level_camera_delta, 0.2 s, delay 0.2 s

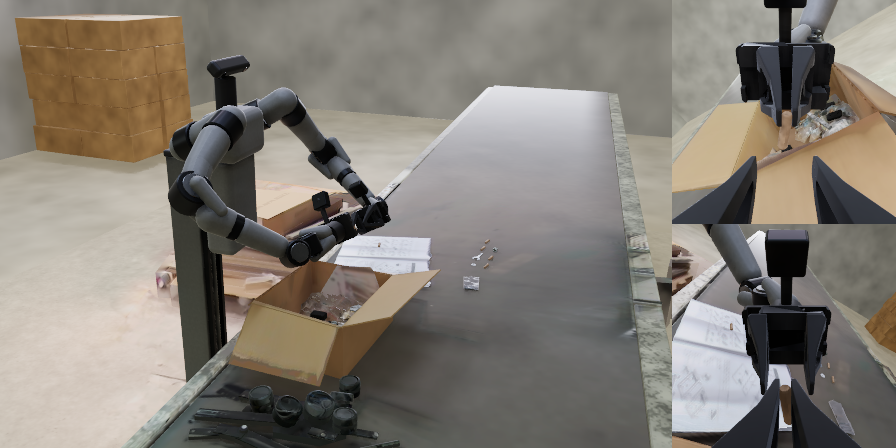R 37 614 1691, 43 6 90, 80 -49 -35, 7. L 66 634 1724, -41 -2 -91, -79 50 35, 35. Camera 839, 0 34 94, 100 0 0

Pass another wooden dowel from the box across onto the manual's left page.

R501499499500500499493 L499500499501500499501
